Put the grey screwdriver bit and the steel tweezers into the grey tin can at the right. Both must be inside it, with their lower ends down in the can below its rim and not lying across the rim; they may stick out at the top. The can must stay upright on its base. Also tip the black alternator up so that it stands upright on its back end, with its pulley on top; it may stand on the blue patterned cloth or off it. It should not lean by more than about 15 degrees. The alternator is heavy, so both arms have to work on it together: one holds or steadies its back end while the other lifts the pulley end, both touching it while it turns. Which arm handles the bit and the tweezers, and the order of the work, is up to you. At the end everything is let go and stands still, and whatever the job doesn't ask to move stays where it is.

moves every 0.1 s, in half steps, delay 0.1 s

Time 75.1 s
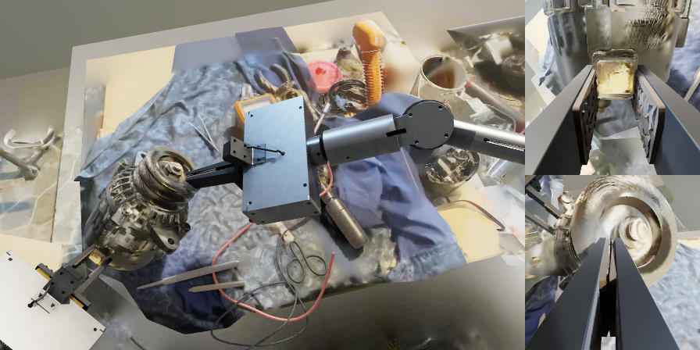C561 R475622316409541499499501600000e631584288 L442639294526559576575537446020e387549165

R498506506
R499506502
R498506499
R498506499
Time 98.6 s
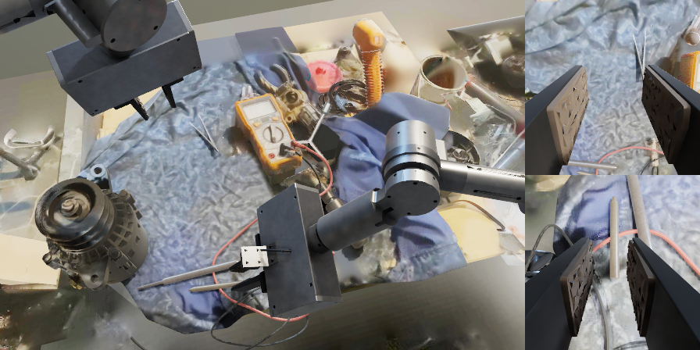C561 R491651289440579492487500599020e627584286 L461617344496596526589491546034e406540255

L515512521492496500500
L515512521494496500500
L515514521494498500500
L509508513
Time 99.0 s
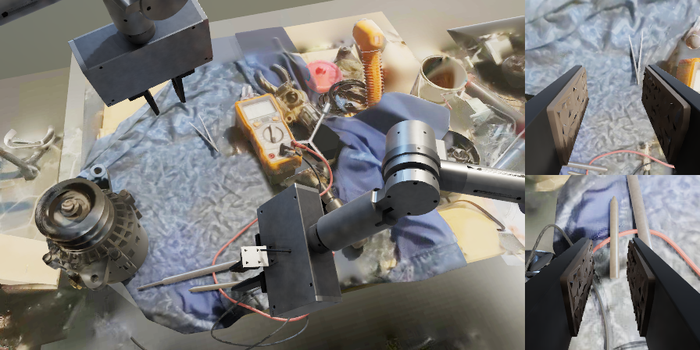C561 R491651289440579492487500599020e627584286 L464620349496598521587494549034e413540260

L508510510496498499500
L509518513
L512520516496498501500
L512520516494498500500
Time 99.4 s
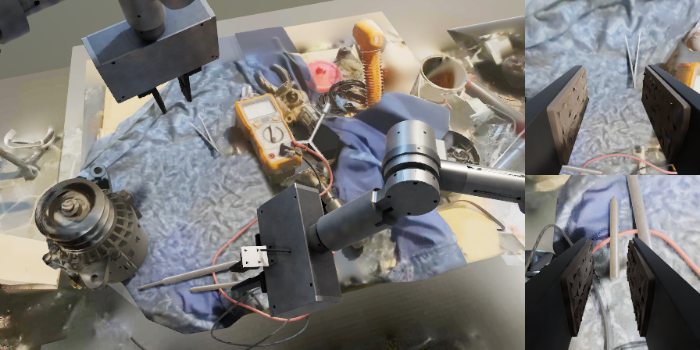C561 R491651289440579492487500599020e627584286 L466623351495598518586495551034e418541263

L512520516496498499500e534512513
L510520515496498499500e534514511
L508514508
L509516506498498499500
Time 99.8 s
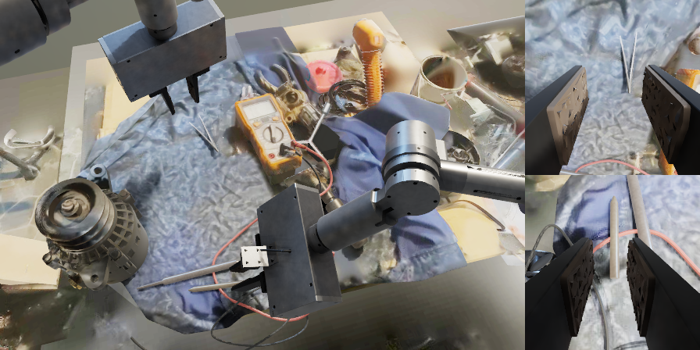C561 R491651289440579492487500599020e627584286 L467628354495599514585497552034e425543266

L508524508
L508526508498500501500
L506524508496498501500
L508522508
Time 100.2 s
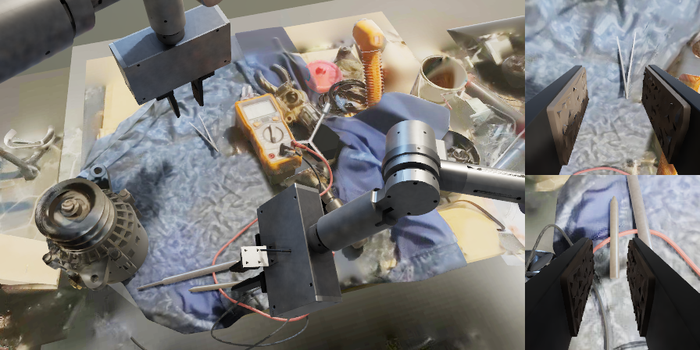C561 R491651289440579492487500599020e627584286 L469632356495599512584498554034e430544268

L507522506
L505520505
L503518503498500499500
L505516503
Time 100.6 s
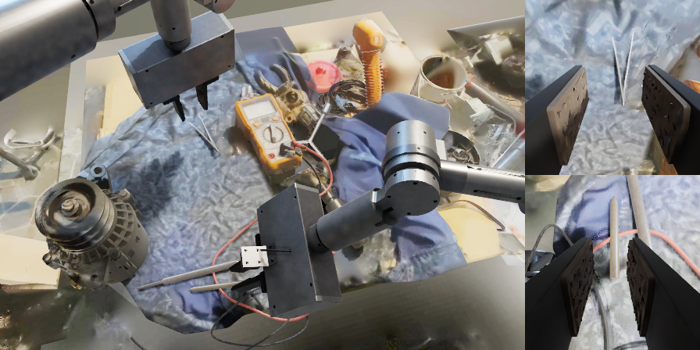C561 R491651289440579492487500599020e627584286 L470637358495599511584498554034e434545269

L505514503498500499500
L503512503
L503512503498498501500
L503512503
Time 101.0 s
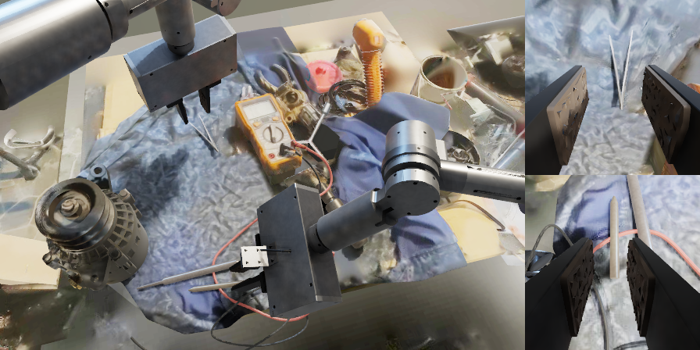C561 R491651289440579492487500599020e627584286 L470640358495599510584499555034e437546270

L503508503
L501508502
L501508502
L502508501
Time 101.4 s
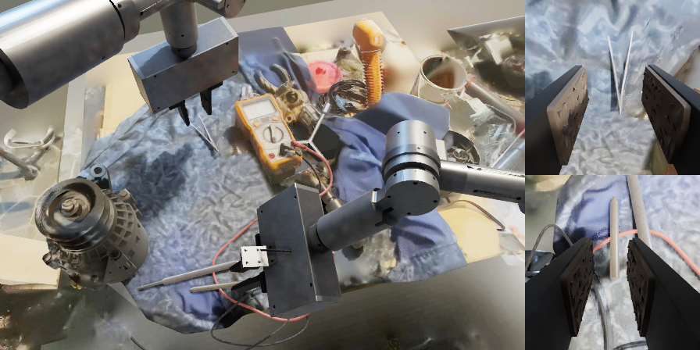C561 R491651289440579492487500599020e627584286 L470642359494599509583500555034e440546270

L502506501
L502506501
L502506501
L501504502
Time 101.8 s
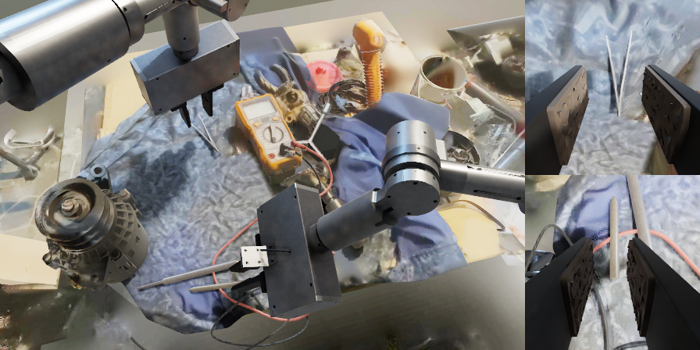C561 R491651289440579492487500599020e627584286 L471643359494599509583500555034e442547270

L501504502
L502504501498500499500
L502504501
L501504502
